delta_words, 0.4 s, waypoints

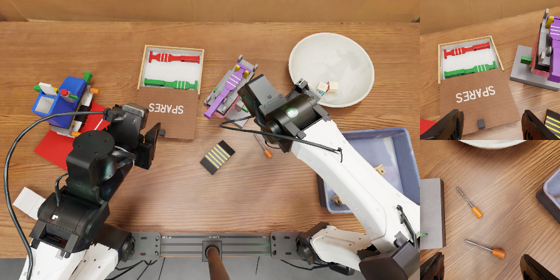R 185 617 244, 32 85 41, 75 3 -66, 59. L -131 544 207, 29 49 82, 94 0 -34, 41. Camera 816, 1 95 30, 100 -1 0

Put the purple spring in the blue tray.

R left 144 up 45 away 83 tipaway 9 ccw 6 tipright 5 open 1 L right 0 tipaway 0 open 1
